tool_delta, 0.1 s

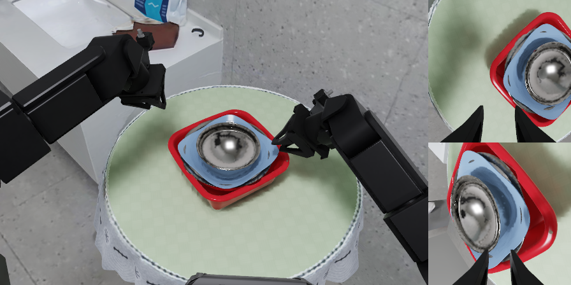R 146 623 571, -59 75 30, 74 65 -19, 21. L -112 558 619, 29 92 27, 95 -24 -21, 32. Camera 769, 1 74 68, 100 -1 0

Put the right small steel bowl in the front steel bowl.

R506493440501503498508 L500500500500500500501
